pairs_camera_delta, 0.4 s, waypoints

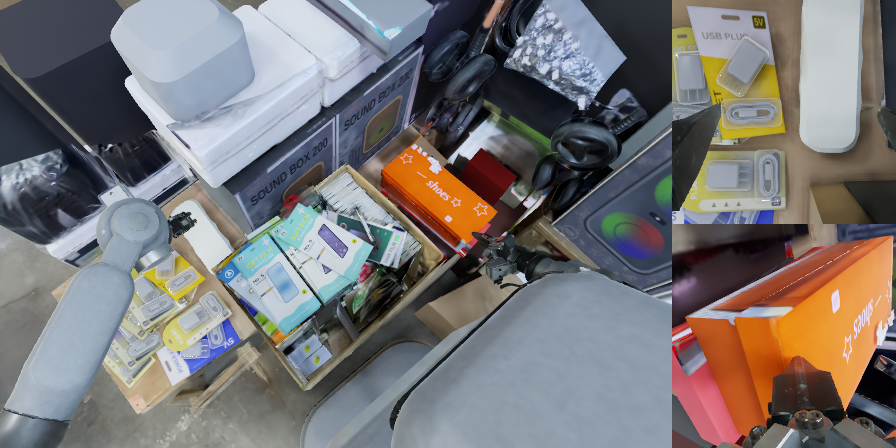R 348 25 992, -47 -39 79, -33 -75 -57, 0. L -366 33 861, -25 8 97, 77 -59 25, 87. Camera 1051, 0 -39 -92

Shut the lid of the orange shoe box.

R: position x=+0 y=+0 z=+0 rotation rx=+0.0 ry=+0.0 rz=+0.0 | L: position x=+0 y=+5 z=+3 rotation rx=-0.6 ry=+0.1 rz=+0.1 grip=+1
